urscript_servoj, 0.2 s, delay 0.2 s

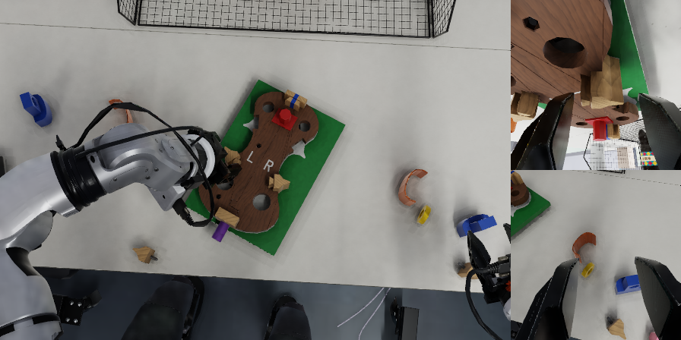R joints -30 -120 64 -10 101 -15 31, 277 -298 163, 78 33 -54, 39 -92 1, 42. L joints -81 52 -67 3 79 -59 -20, 329 51 71, 36 -33 -87, 67 74 0, 46. Camera 144 -33 823, 22 5 -97, 21 -98 0
servoj([-0.5307, -2.1020, 1.1227, -0.1719, 1.7634, -0.2695, 0.5479]) # right
rq_move(124) # right
servoj([-1.4184, 0.8992, -1.1652, 0.0548, 1.3782, -1.0310, -0.3508]) # left
rq_move(111) # left

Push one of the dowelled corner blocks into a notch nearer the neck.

servoj([-0.5218, -2.0179, 1.0698, 0.0034, 1.6111, -0.1834, 0.7075]) # right
rq_move(129) # right
servoj([-1.4253, 1.0050, -1.1109, -0.0255, 1.2959, -1.0491, -0.3441]) # left
rq_move(108) # left
